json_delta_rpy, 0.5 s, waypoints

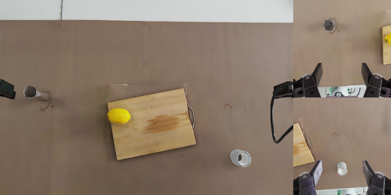R 543 -382 326, -1 -3 -100, -6 -100 3, 73. L 542 384 340, -9 -2 -100, -2 -100 2, 70. Camera 462 12 856, 14 -2 -99, 0 -100 2

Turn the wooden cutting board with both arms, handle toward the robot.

{"right": {"position": {"x": -9.9, "y": 50.0, "z": -60.0}, "grip": 0.22}, "left": {"position": {"x": -40.1, "y": -59.9, "z": -40.0}, "grip": 0.00}}
